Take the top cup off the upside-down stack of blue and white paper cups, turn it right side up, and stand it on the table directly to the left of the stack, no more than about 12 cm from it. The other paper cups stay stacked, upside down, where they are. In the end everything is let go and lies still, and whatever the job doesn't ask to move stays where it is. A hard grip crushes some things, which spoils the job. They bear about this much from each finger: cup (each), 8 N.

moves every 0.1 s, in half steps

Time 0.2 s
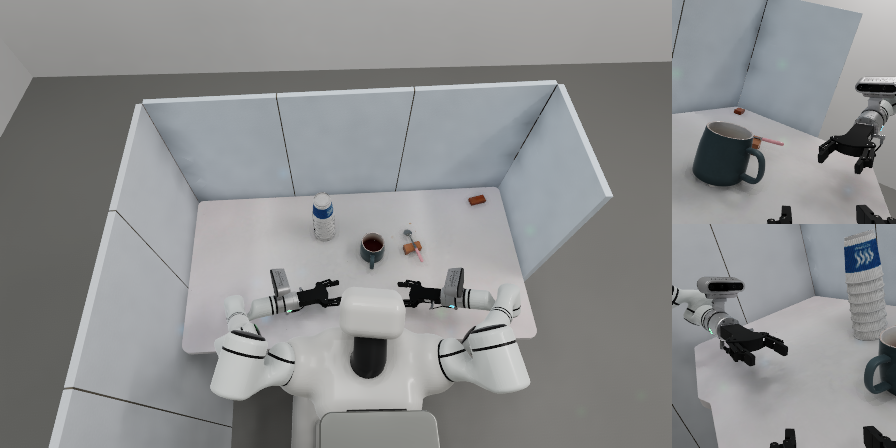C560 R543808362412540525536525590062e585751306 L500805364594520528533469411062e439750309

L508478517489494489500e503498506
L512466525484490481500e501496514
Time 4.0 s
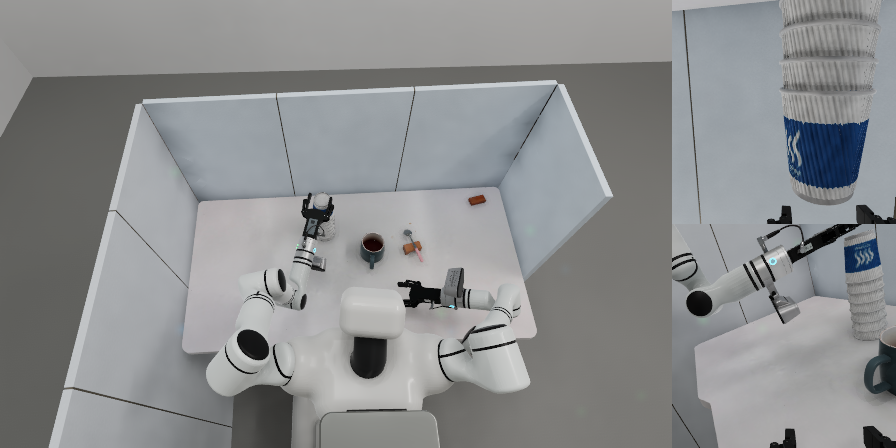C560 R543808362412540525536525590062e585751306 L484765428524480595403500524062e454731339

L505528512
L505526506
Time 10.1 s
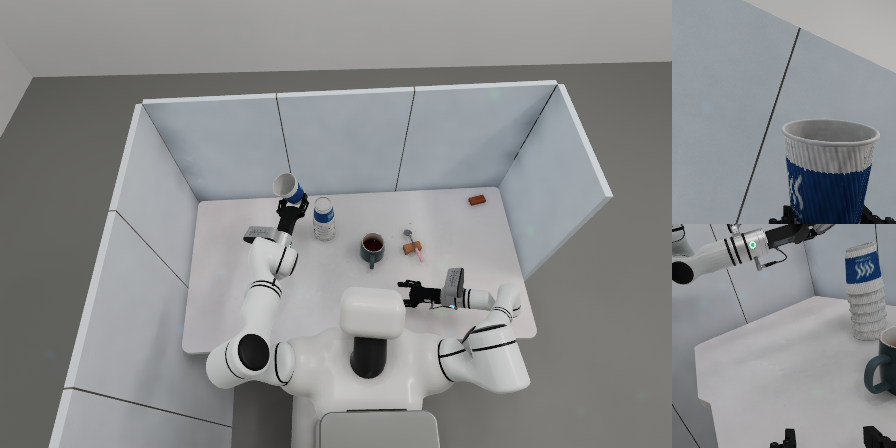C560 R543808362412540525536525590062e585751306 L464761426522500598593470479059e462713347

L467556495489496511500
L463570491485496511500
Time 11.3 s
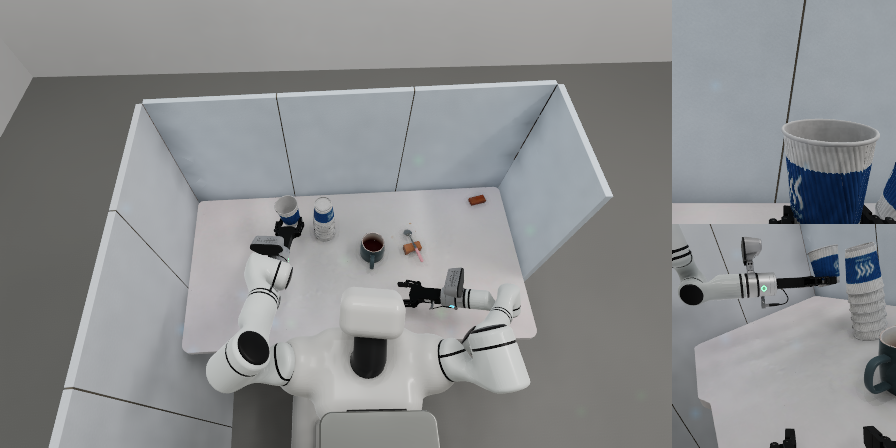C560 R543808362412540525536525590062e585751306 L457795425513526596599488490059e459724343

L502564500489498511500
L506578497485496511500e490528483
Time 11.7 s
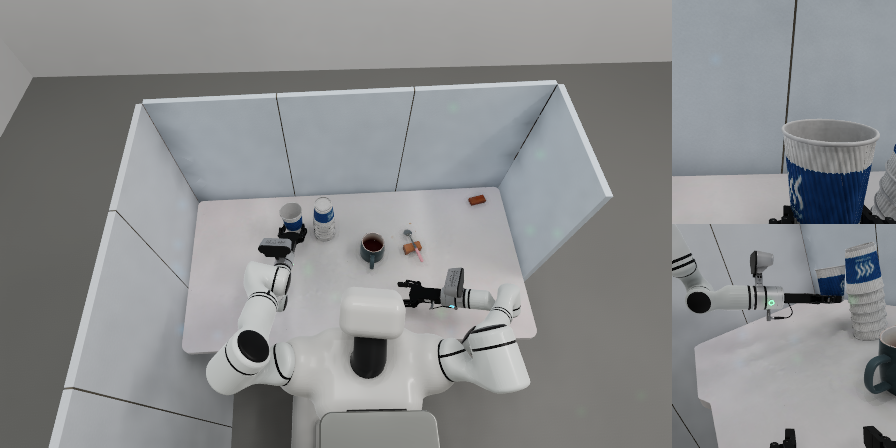C560 R543808362412540525536525590062e585751306 L458807425509533594600494492059e458728340

L502556500489498509500
L506558495489498509500
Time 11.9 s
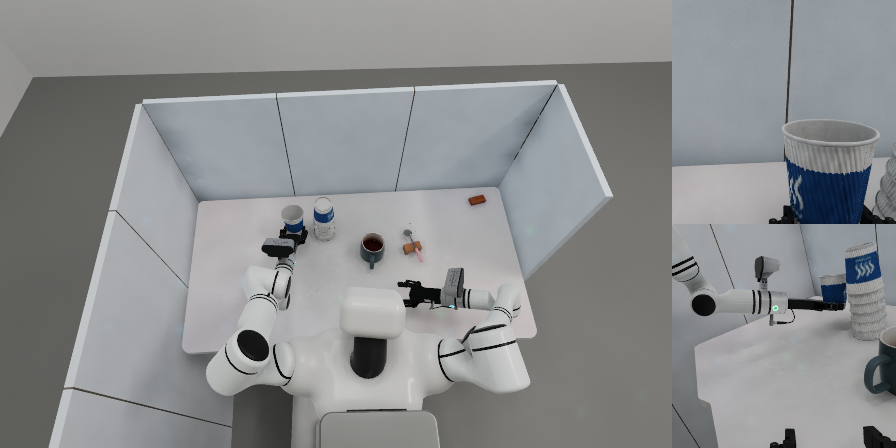C560 R543808362412540525536525590062e585751306 L458813426507537593600497493059e457730339

L504548496491498507500
L504536496492498505500
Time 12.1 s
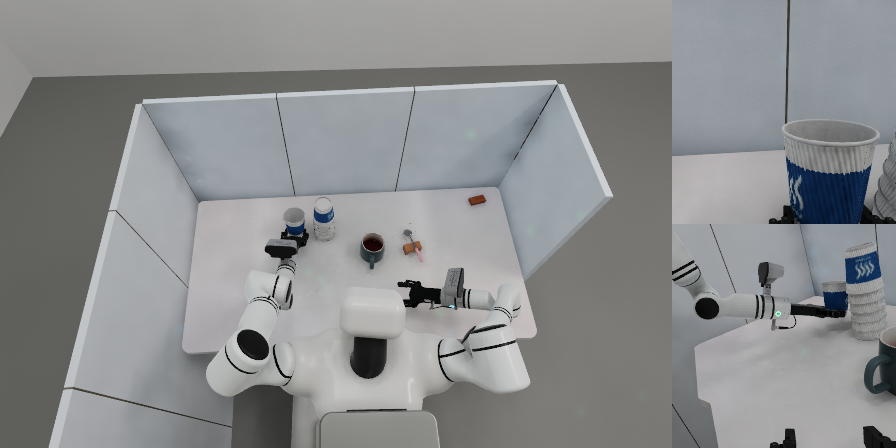C560 R543808362412540525536525590062e585751306 L459817425506540592600500494059e458733337

L502528496
L502526498e482528475
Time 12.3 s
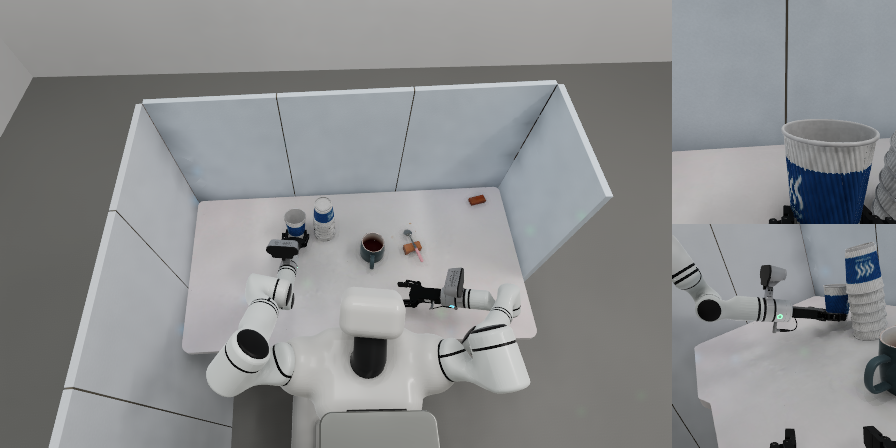C560 R543808362412540525536525590062e585751306 L459819425505541591600500494059e457735335

L500524496e480528474
L496520496
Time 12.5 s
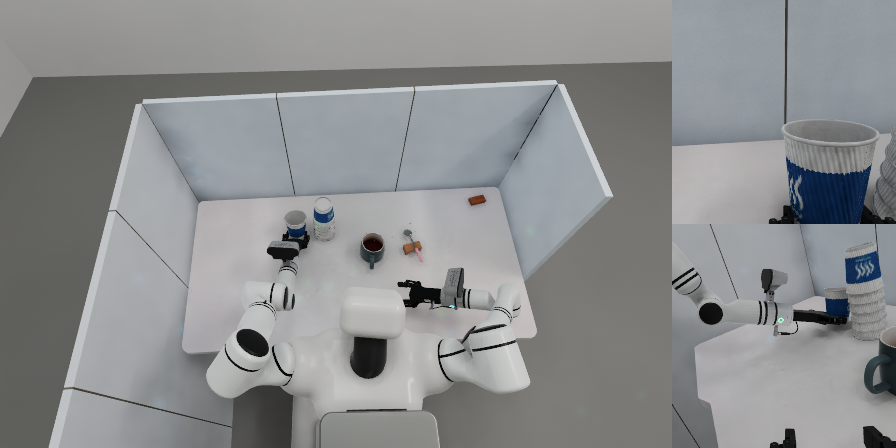C560 R543808362412540525536525590062e585751306 L459821425505541591600500494059e455737333

L498516496
L502514496
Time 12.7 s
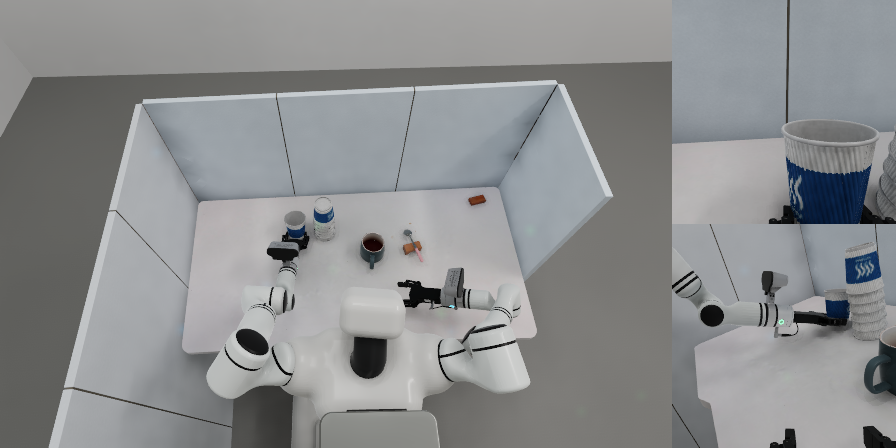C560 R543808362412540525536525590062e585751306 L459822425505541591600500495059e455739331

L502514496
L502514498
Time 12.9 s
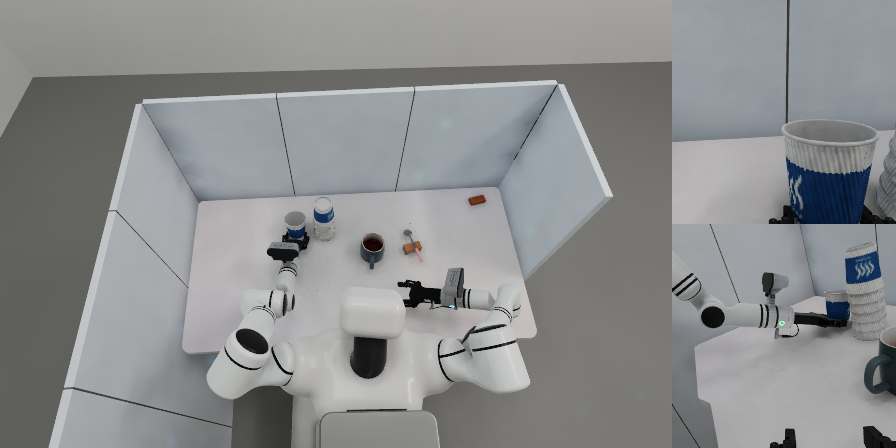C560 R543808362412540525536525590062e585751306 L459823426505541591600500494059e454741329

L502516496
L501510494
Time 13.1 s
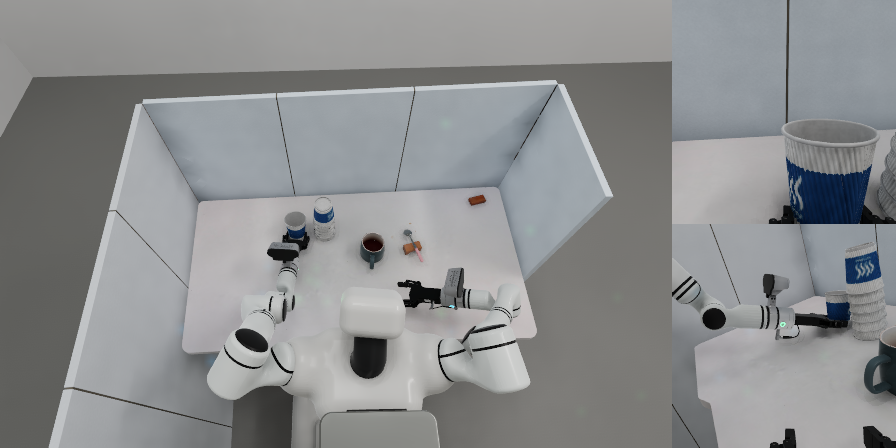C560 R543808362412540525536525590062e585751306 L459824426505540591600500494059e454742327

L501510492
L502506496e497506492
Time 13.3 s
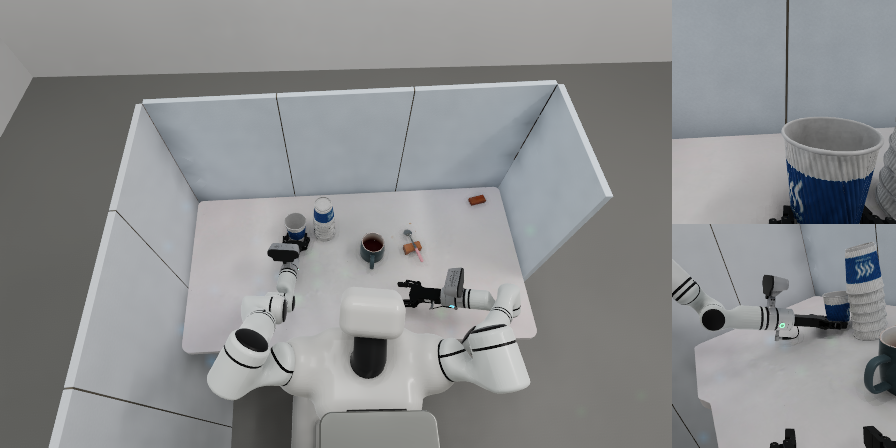C560 R543808362412540525536525590062e585751306 L459824425505540591600500495059e454743327

L500504498
L500504498
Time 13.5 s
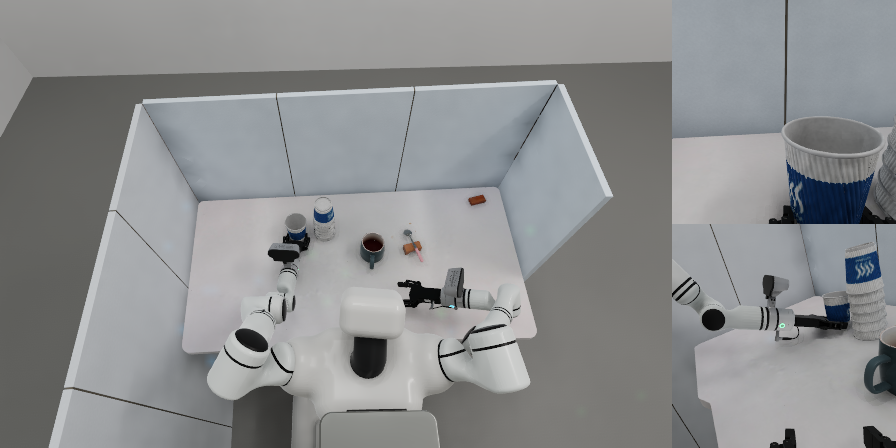C560 R543808362412540525536525590062e585751306 L459824425505541591600500494059e454743327

L498504498
hold
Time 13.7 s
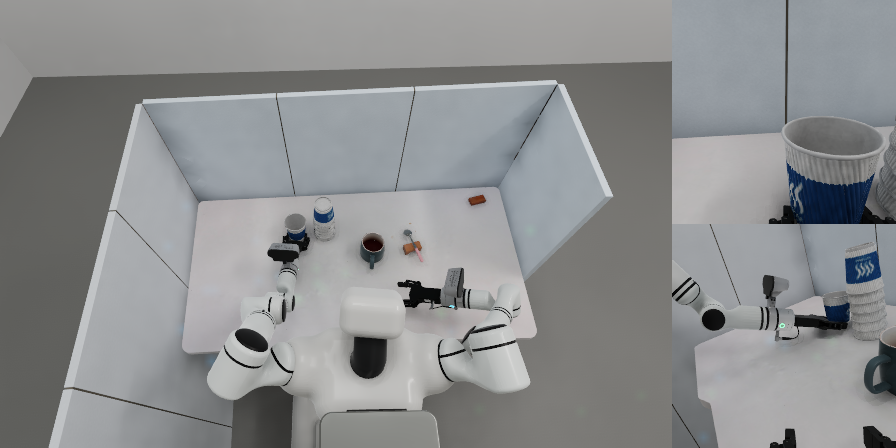C560 R543808362412540525536525590062e585751306 L459824425505541591600500494059e454743326

hold
hold
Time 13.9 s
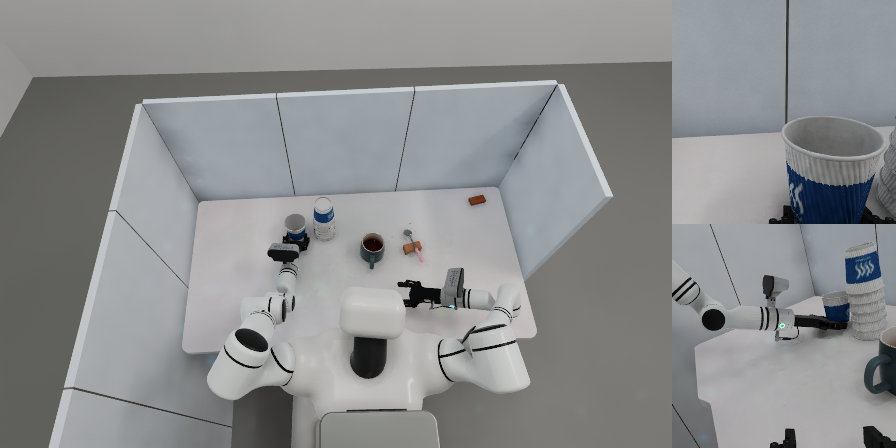C560 R543808362412540525536525590062e585751306 L459825425505541591600500494059e454743326

hold
L502500498500500500504
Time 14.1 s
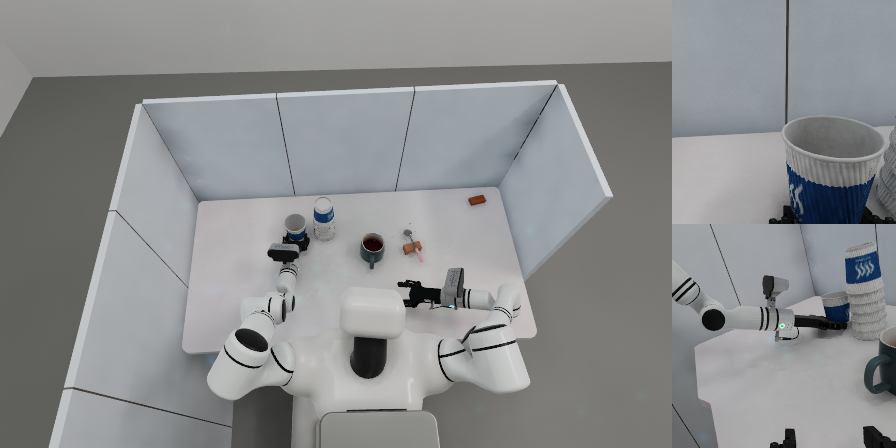C560 R543808362412540525536525590062e585751306 L459825425505541591600500494059e454743326

L500500500
hold
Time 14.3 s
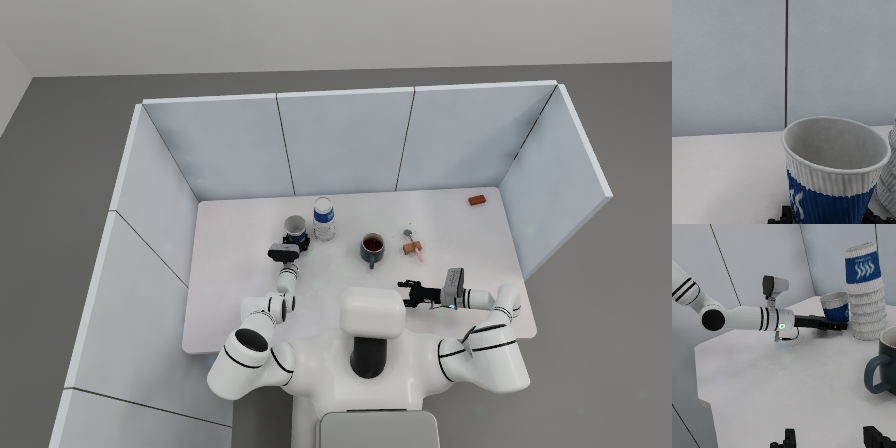C560 R543808362412540525536525590062e585751306 L459825425505541591600500494062e454743326

hold
hold
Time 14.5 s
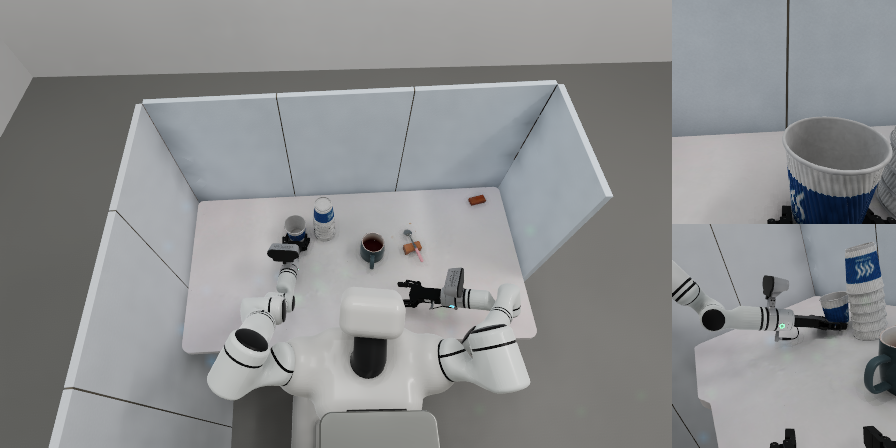C560 R543808362412540525536525590062e585751306 L459825425505541591600500494062e454743326

hold
L501498486
L500498474
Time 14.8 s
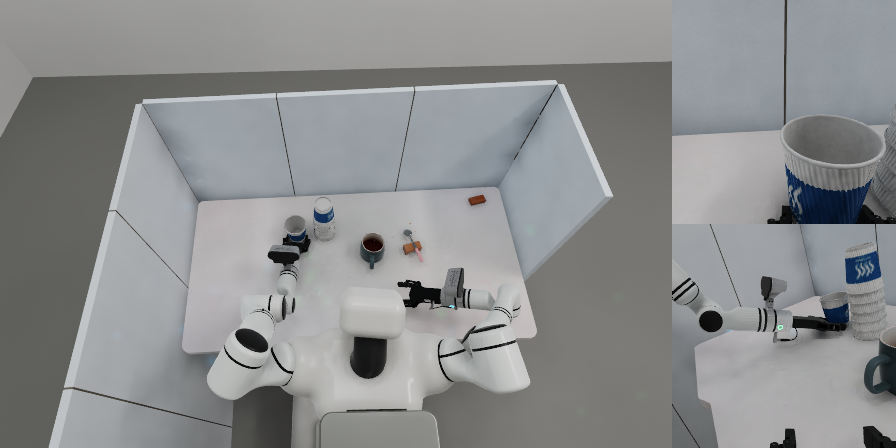C560 R543808362412540525536525590062e585751306 L459825423505541591600500494062e454741328

L494488456
L491478447
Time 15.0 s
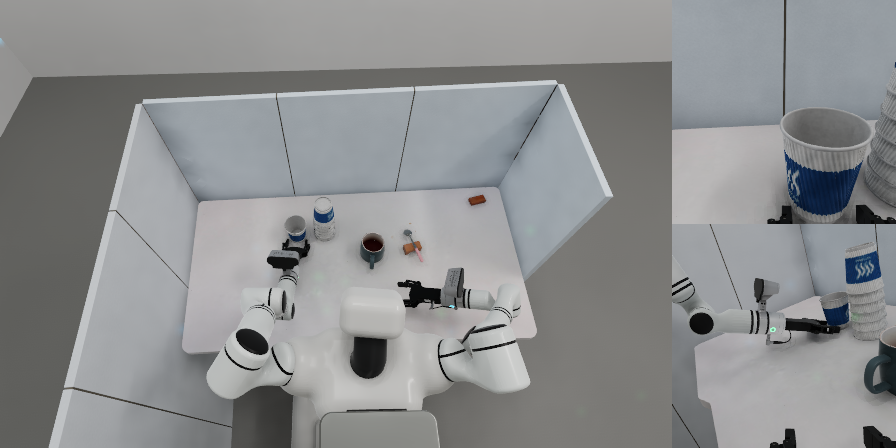C560 R543808362412540525536525590062e585751306 L459824417505542591600500494062e454738332

L493476462
L493448462
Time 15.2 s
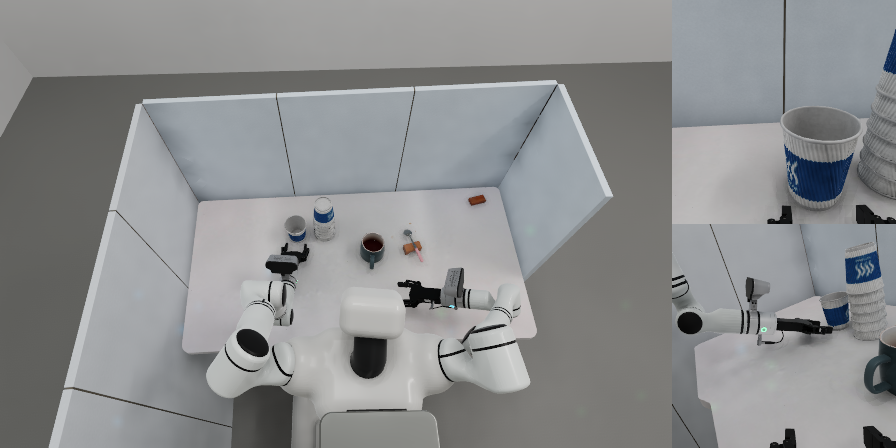C560 R543808362412540525536525590062e585751306 L459822412505542591600500494062e454734335

L493424440e482440548
L493442466e481460532
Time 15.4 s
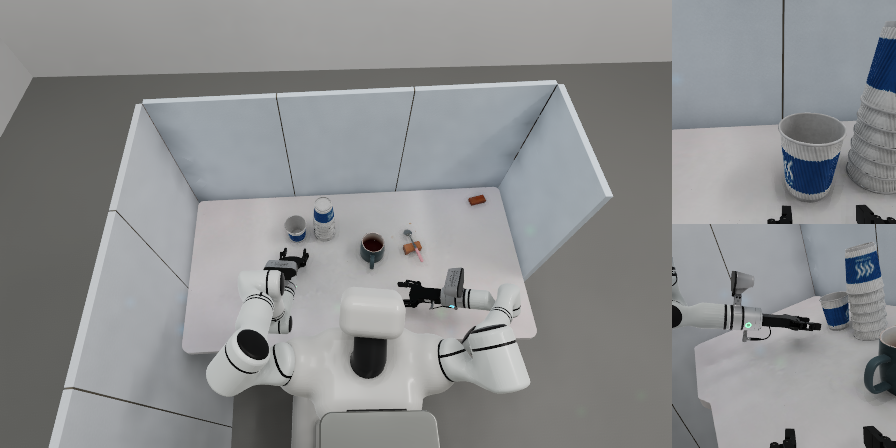C560 R543808362412540525536525590062e585751306 L459816406505542590600500494062e453730339

L492470503
L495492508
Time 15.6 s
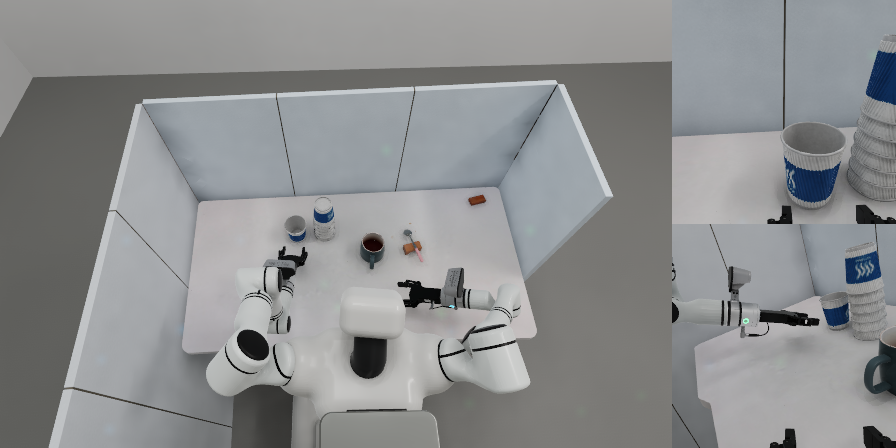C560 R543808362412540525536525590062e585751306 L458814406505541591600500494062e452728340

L498496504
L498496504
L496496504
L498496504
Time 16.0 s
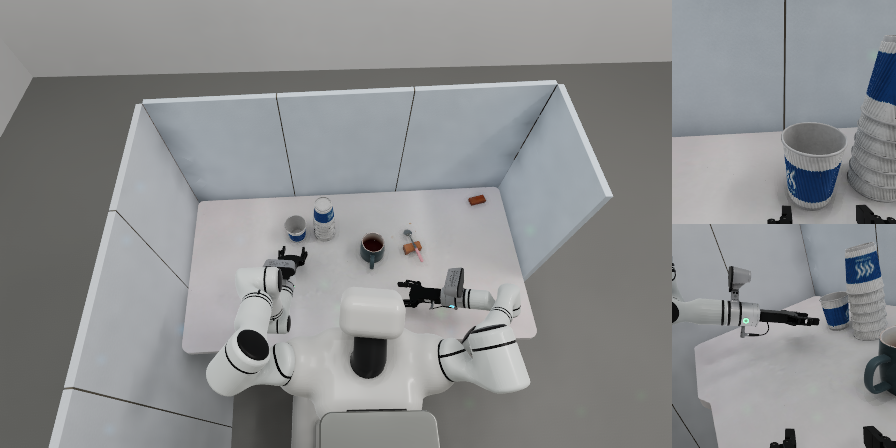C560 R543808362412540525536525590062e585751306 L458814406505541591600500494062e452728340

L498496502
hold
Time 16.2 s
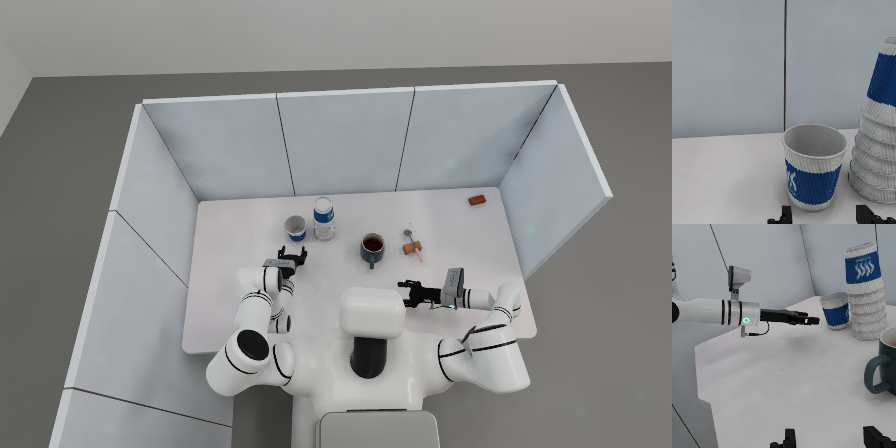C560 R543808362412540525536525590062e585751306 L458813406505541591600500494062e452728340

hold
hold
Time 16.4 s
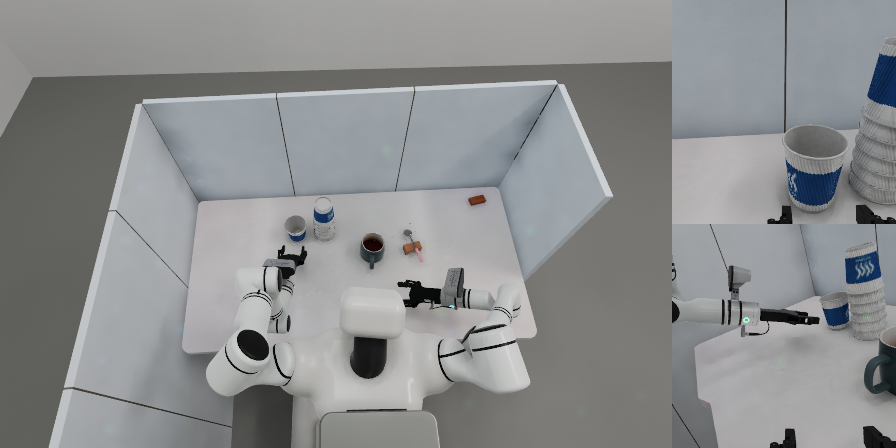C560 R543808362412540525536525590062e585751306 L458813406505541591600500494062e452728340

hold
hold
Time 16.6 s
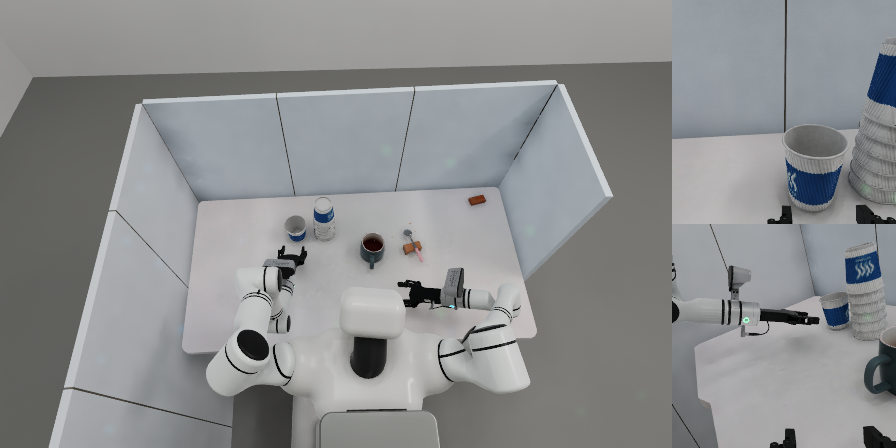C560 R543808362412540525536525590062e585751306 L458813406505541591600500494062e452728340

hold
hold
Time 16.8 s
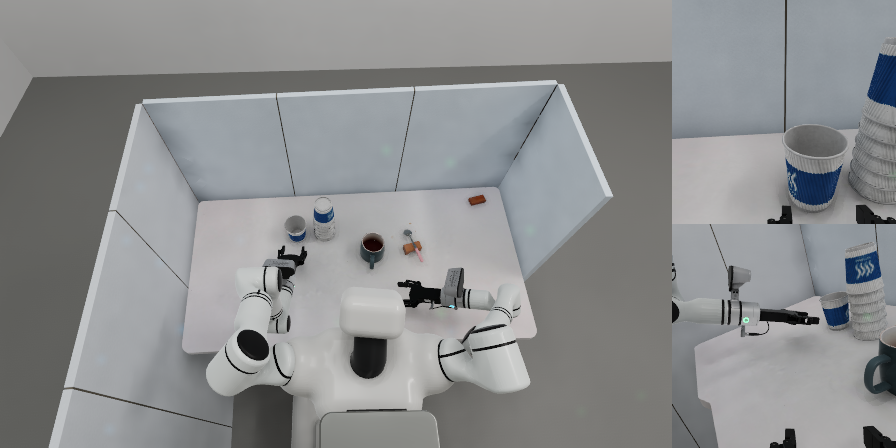C560 R543808362412540525536525590062e585751306 L458813406505541591600500494062e452728340

hold
hold
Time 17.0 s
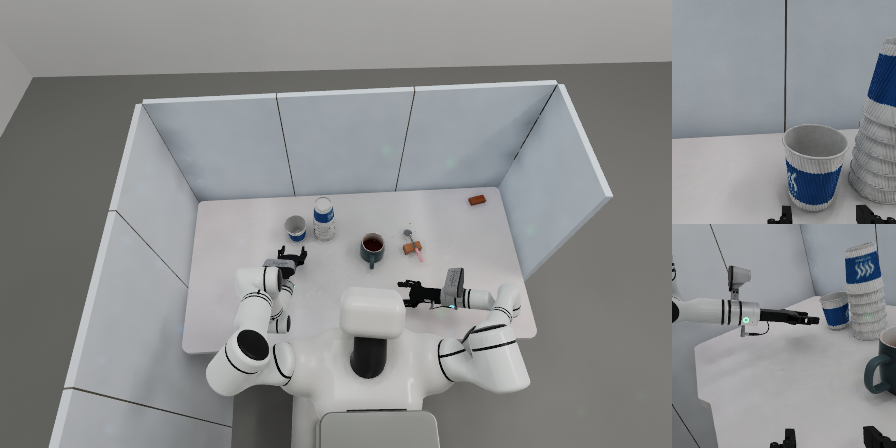C560 R543808362412540525536525590062e585751306 L458813406505541591600500494062e452728340

hold
hold
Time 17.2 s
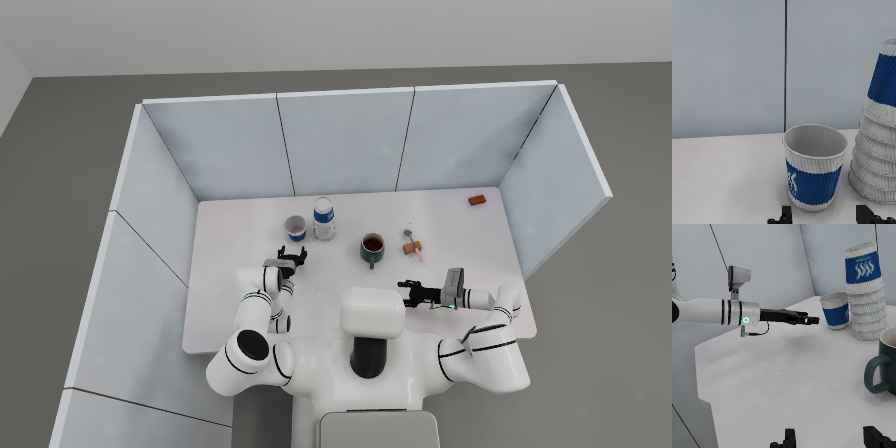C560 R543808362412540525536525590062e585751306 L458813406505541591600500494062e452728340

hold
hold
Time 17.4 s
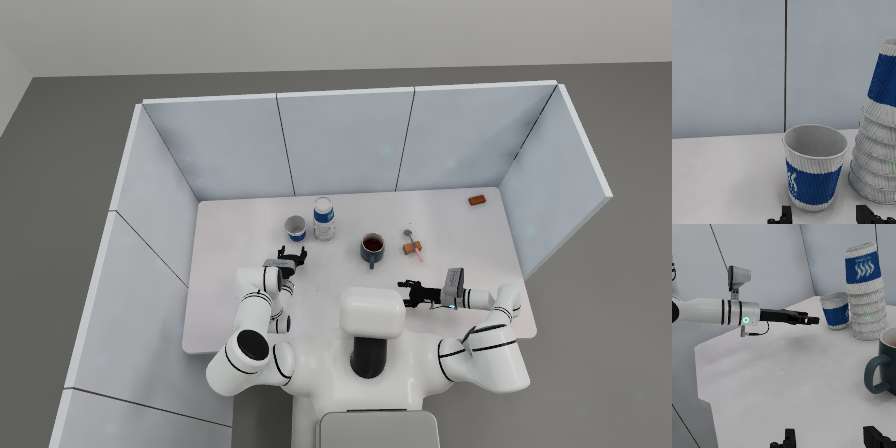C560 R543808362412540525536525590062e585751306 L458813406505541591600500494062e452728340

done
